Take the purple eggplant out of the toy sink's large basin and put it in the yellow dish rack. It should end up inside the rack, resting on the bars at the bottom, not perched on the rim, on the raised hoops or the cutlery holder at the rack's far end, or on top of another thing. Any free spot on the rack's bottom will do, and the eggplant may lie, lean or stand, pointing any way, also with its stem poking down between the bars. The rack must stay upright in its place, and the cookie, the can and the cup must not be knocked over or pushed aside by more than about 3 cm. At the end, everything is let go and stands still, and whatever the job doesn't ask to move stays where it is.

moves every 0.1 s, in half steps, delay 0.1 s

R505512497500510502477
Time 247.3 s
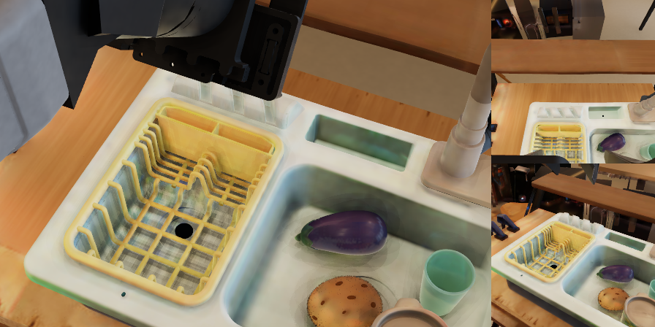C553 R498594344530566569592500460073

R509524493499520506477
R516540488496532510488
R521558483494542513508
R522574477491548517500
R524580477491552517500
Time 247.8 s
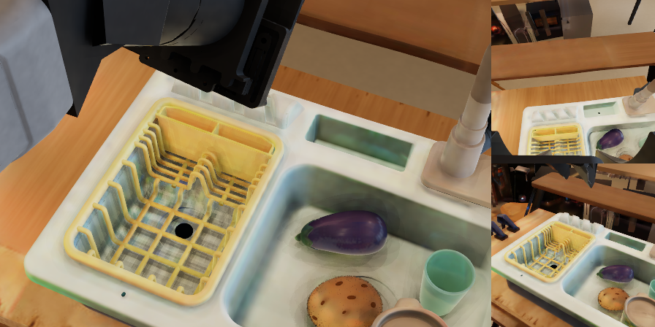C553 R501596344537566565585504448050

R526582478491554517500
R527584480491556519500
R527586480491556519500
R525586480491556519500
R526586478491556517500
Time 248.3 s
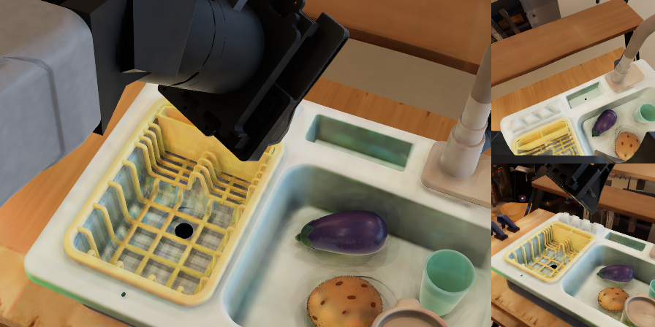C553 R504607341548572551566509425049

R526586476491556517500
R526586474491558517500
R524582475491554517500
R518568476492542513500
R512562476492538513500
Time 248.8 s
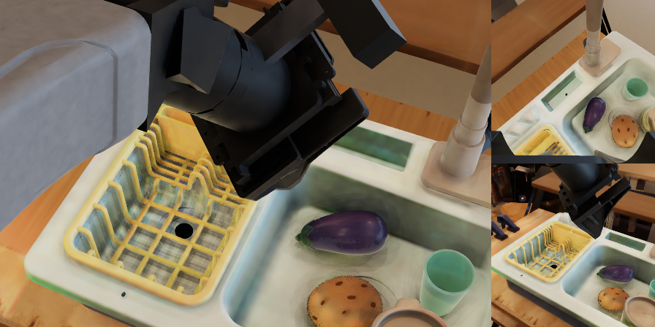C553 R509617339554577534539513409049

R510558475490534511500
R508560475488532510500
R506558475488528510500
R504548474489520508500
R502544474489518508500
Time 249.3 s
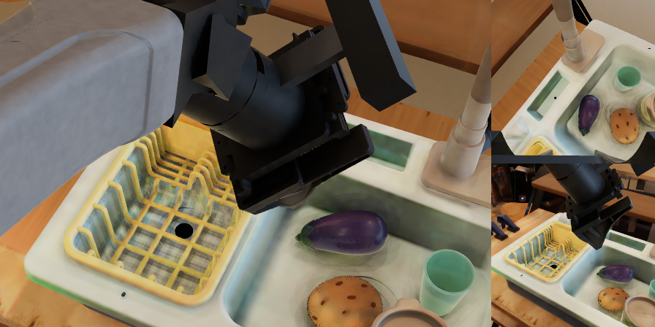C553 R511623339556579525523515404049

R502546474487518508500
R502552474486520510500
R502552474484520510500
R500544474487516508500
R500534476487512506500
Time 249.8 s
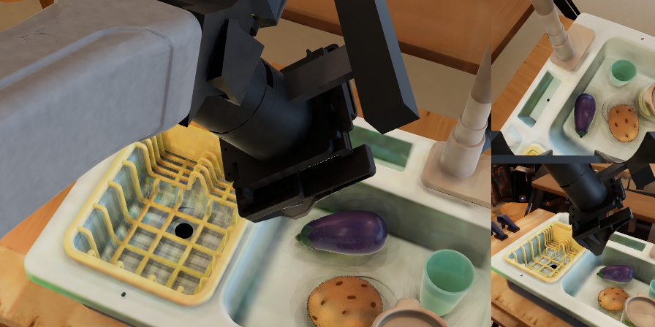C553 R512626339555581520514515402049

R499526478489508504500
R499526478489506504500
R499526478489506504500
R497526477487506504500
R497524479489504504500
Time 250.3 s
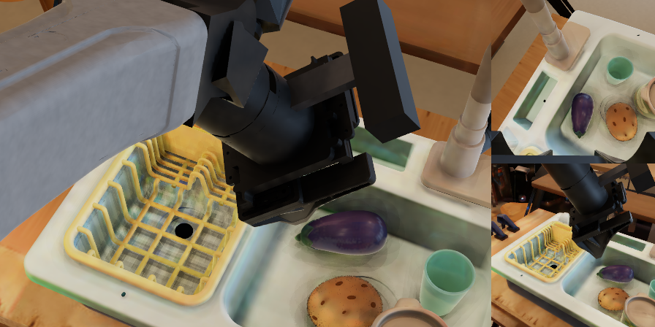C553 R512627338555582518510514402049

R497520483491502503500
R498512490
R497506493
R498504498
hold
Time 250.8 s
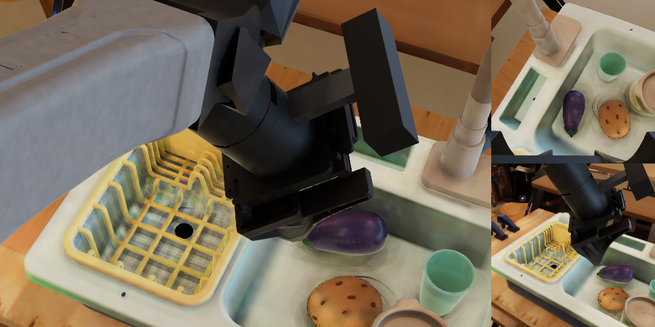C553 R512630336554583513509510401049

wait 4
R515524504
R527544506498498500500
R535558510
R526540512
R525524522507494497500
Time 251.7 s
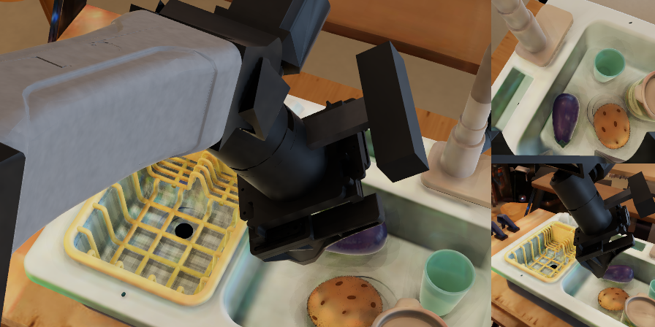C553 R515638334553584508507506400049

R524514528511494496500
R526516530509494497500
R521520523506494499500
R515516521506494501500
R513510520506494501500
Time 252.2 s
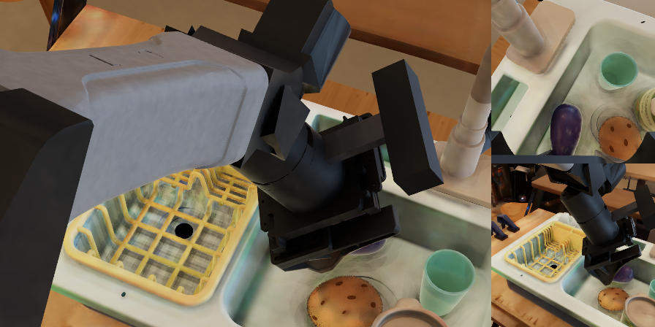C553 R519643335554583509507506400049

R513508520506494501500
R511510520506494501500
R511510520506494501500
R509504518506496499500
R506502515506496499500
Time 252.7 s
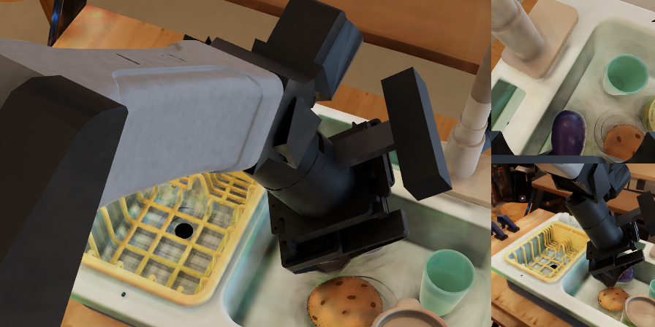C553 R521645336554583510507507401049

R504498515506496501500
R502498512504496501500
R502498512504496501500
R502498512504496501500
R502498510
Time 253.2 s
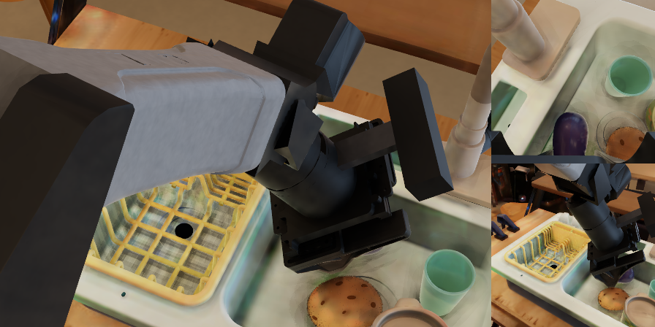C553 R521646337554583511508508401049

R503496509
R501496506
R501498504
R501498504
hold
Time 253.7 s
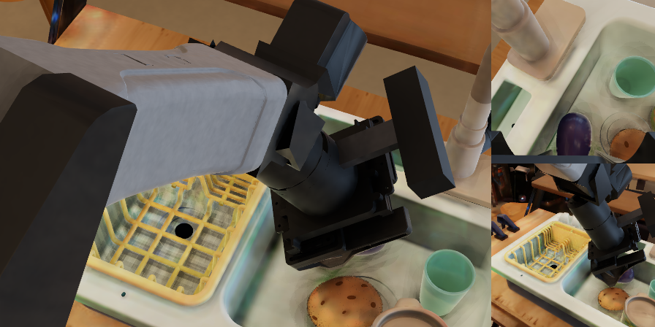C553 R521646338554583512509509401049

hold
R502496502
R502496502
R502496502
R502496502
R502496502
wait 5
R498500498500500500460
R498500498500500500460
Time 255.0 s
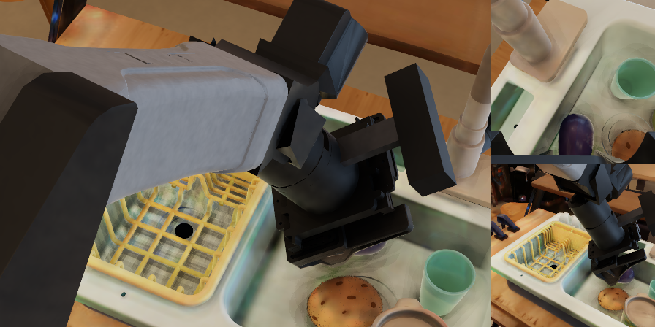C553 R522646338554583513509509401043

R498500498500500500464
R498500498500500500471
R498500498500500500471
R498500498500500500472
R498478498
R496456499
R486424500
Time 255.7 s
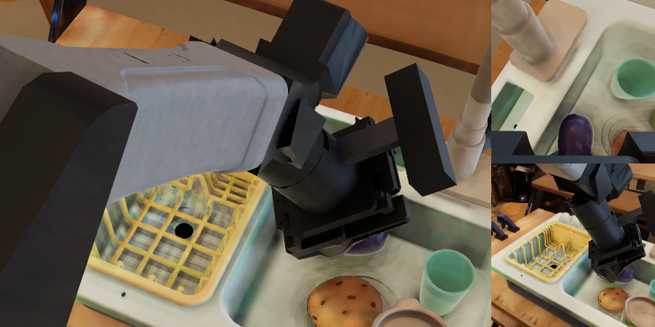C553 R521645338554583512509509401029

R477396503
R464384500
R448390496
R457432487
R473470478491504503490
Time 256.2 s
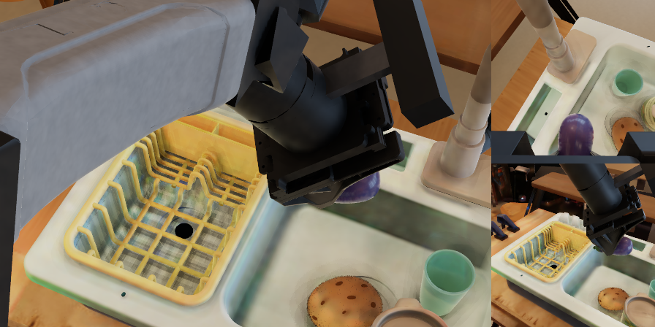C553 R517627342555582517512512401029

R490494476491506503490
R495498479494506501490
R500494488
R501494492
R503492494
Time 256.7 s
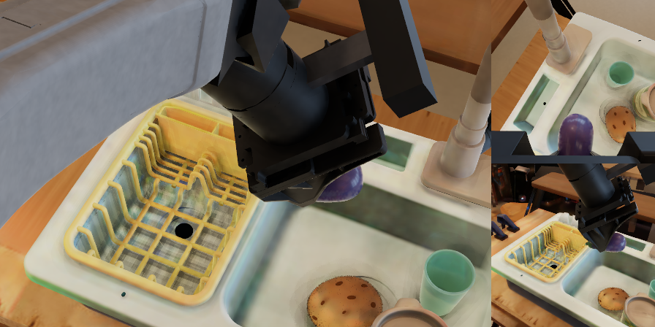C553 R514626339553584513511509401029

R502492498
R502492500
R502492502
R502492502
R502494502
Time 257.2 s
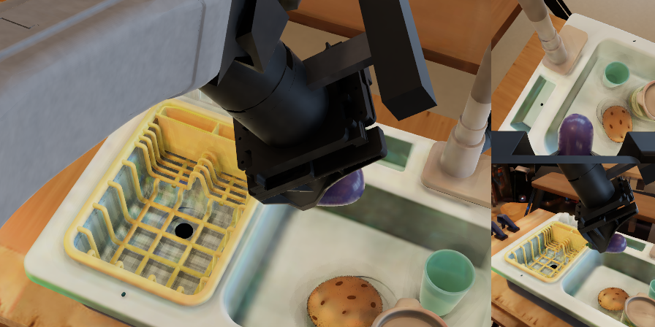C553 R514626338554584512509508401029

R502496502
hold
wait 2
R469500501497506506490
R439498503494512509490
R431498501494514511490
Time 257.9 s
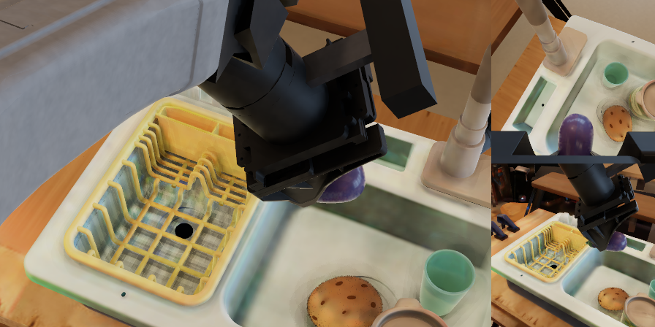C553 R513624339554583512508509401029

R417504499492516515490
R417512489487522516490
R409514486485524518490
R433520486486520514490
R434538484483520516490
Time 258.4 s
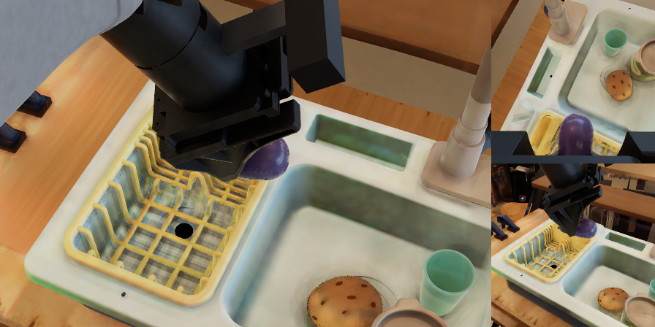C553 R497620342549587509500510401029

R430548483483522518490
R429550487483522518490
R440564493488514514490
R462570494492512511490
R479576493493508507490
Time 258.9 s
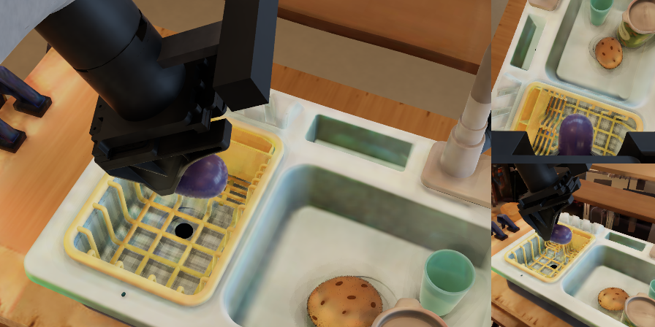C553 R486625341544590500490505401029

R483578491491504507490
R486572496493502505490
R488564500495502505490
R488558498495500505490
R488554498495500505490
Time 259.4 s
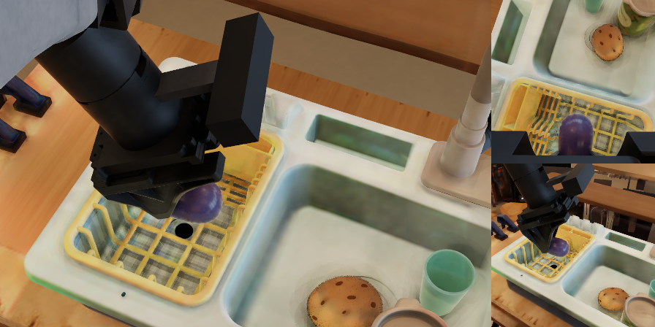C553 R485632340543590498487504401029

R488554496493500505490
R489554494493500505490
R487554492493500505490
R487548490491498505490
R487542490491498505490
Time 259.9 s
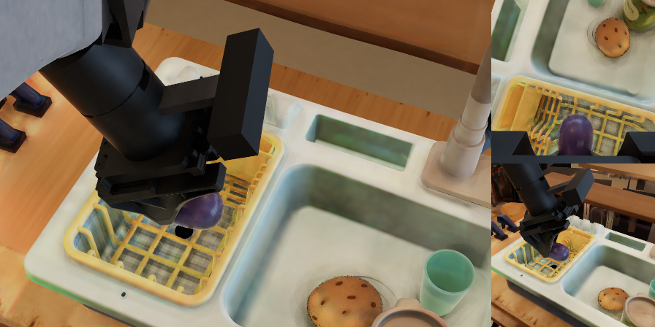C553 R485636341544590499487505401029

R487538490491498505490
R488536488491498505490
R488536488491498505490
R488536486491498507490
R488530486491498505490
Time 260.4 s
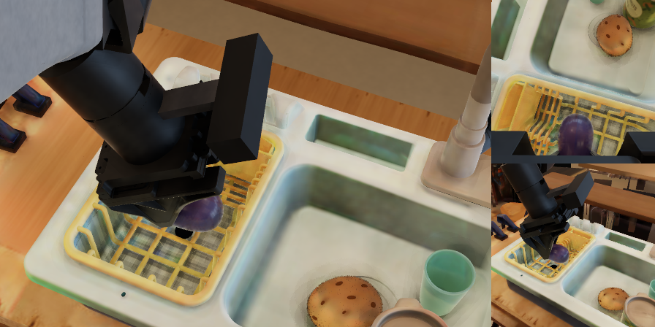C553 R485638341543590498487504401029

R491518493495500503490
R496504499
hold
hold
hold
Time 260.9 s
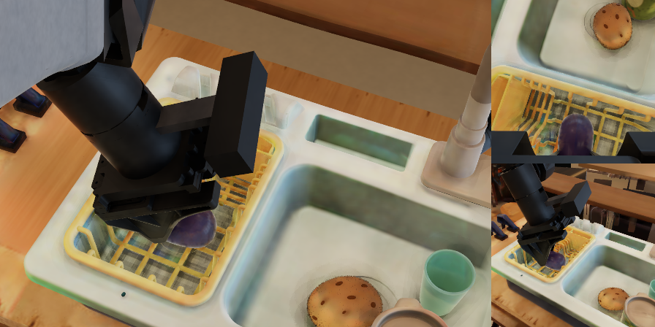C553 R484641339542591496487501401029

R502498500500500500523
R502496500500500500523
R502494500500500500522
R500494500
R500474500
R500454500
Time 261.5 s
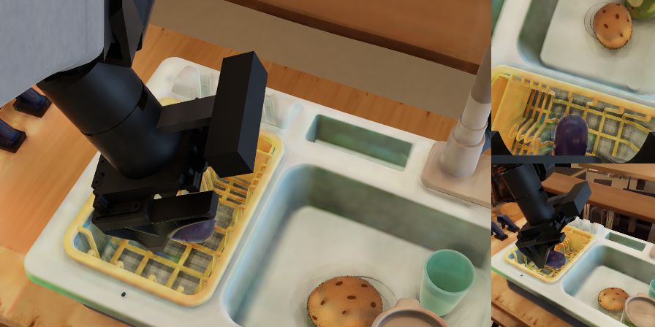C553 R484641339542591496487501401051

R498418502
R495388505
R488370502
R481364493
R482402483
